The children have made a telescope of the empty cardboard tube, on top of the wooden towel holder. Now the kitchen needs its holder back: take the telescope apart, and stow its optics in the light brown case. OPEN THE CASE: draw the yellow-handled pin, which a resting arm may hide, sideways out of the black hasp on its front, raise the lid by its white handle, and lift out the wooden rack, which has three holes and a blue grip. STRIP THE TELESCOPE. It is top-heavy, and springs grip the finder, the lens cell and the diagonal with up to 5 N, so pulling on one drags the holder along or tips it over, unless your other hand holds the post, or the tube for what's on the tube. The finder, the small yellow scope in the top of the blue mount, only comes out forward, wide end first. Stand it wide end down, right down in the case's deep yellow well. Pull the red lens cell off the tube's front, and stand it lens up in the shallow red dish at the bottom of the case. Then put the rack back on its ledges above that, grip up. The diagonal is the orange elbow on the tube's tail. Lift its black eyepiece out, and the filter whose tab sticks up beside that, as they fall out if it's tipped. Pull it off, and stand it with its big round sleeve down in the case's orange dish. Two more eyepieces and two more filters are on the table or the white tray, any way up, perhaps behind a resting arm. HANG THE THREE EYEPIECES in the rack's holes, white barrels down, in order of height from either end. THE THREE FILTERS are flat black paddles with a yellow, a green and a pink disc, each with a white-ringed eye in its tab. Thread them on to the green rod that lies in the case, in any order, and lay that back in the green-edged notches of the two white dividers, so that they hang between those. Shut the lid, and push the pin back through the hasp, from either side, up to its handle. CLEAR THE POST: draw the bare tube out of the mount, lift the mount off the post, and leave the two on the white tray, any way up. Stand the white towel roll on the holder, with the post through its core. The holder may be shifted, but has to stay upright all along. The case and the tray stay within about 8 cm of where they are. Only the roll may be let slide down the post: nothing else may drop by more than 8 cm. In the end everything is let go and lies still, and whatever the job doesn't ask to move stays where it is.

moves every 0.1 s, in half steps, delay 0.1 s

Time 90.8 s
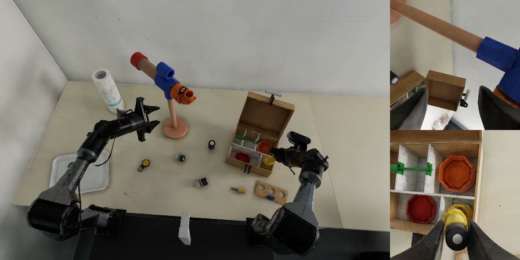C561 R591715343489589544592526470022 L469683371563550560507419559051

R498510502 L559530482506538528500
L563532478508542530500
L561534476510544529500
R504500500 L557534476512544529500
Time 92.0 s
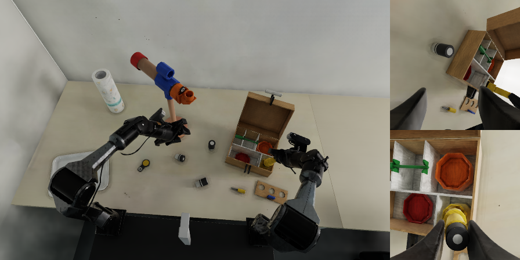C561 R592717343488589543592526471022 L494703358563575521572434521051

R490508503493500484490 L542538465511546523500
R486506505491502479490 L540538465513546523500
R486502505491502477490 L538538466513546523500
R484500505491502477490 L534538466513546523500
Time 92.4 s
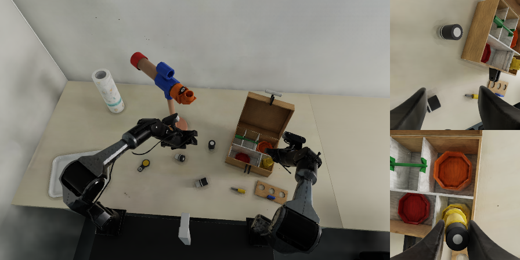C561 R590718343495592540594518470022 L500710352556582510583444499051

R484498505491502477490 L532538466513548523500
R484496505493502478490 L530538466513548523500
R486494505495504480490 L530538464511548521500
R492494502497504486490 L528538464511546521500
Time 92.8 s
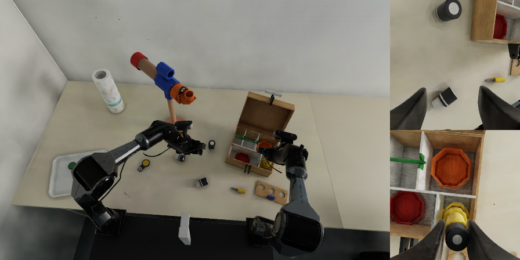C561 R587719344507594535595504470022 L505717346546589501586456473051

R498492502500504492490 L526538464513546521500
R502492502 L526536466513546521500
R502492500 L524536466513548521500
R502492500 L522536467513548521500
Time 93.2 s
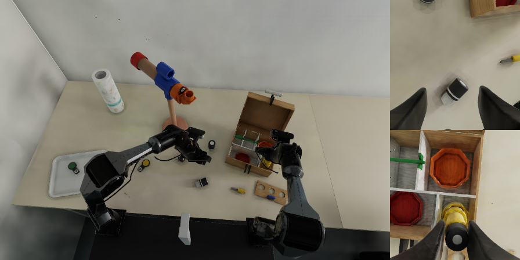C561 R586719345511594534595500469021 L509724340535594496580468450051

R502492500 L522536467513548521500
R502494500 L520536469513546521500
R502494500 L520536469513546521500
R502494502 L518534469513546519500
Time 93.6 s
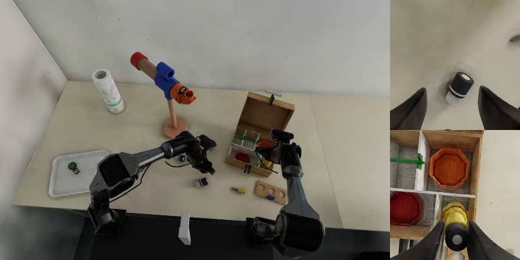C561 R586719345511594533595500468021 L512731334522597495568481429051

R500496502 L516530471511544519500
L513520479509532513500
L511516483509528511500
L509514487507524510500
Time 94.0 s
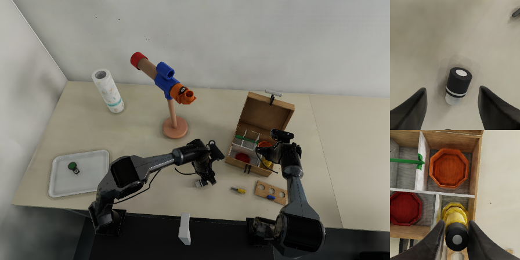C561 R586719345512594533595500468021 L514736330512599496552491415051

L509514487507524510500
L509512487507520510500
L507508492506516506500
L507506492504516506500
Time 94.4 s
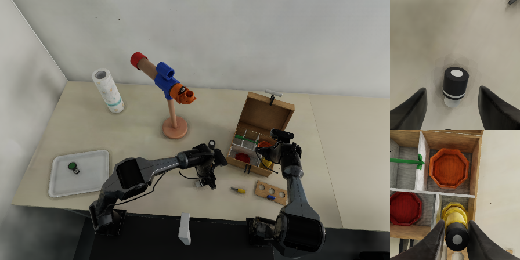C561 R586719345512594533595500468021 L515739328506600498542496410051

L507508492504516506500
L509510489506518508500
L507506492504514506500
L506500496502508502500
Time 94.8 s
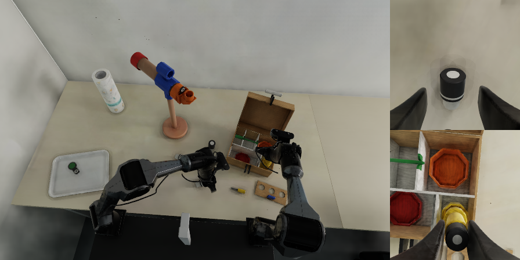C561 R586719345512594533595500468021 L516740326503600500535499406051

L504498500
L504496500
L504496502
L504496502
L504496500
